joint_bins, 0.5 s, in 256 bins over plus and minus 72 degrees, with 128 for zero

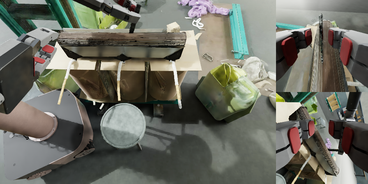R joints -107 75 -136 130 21 -42 94, 385 -17 827, 41 84 -35, 57 6 82, 40. L joints -121 -109 131 -34 48 15 -64, 736 53 763, 78 -40 -49, -45 -89 1, 47. Camera 502 -482 1174, 16 42 -89, 90 -42 -3

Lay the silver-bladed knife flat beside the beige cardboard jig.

128 128 128 128 128 128 128 98 128 126 124 131 133 127 127 14
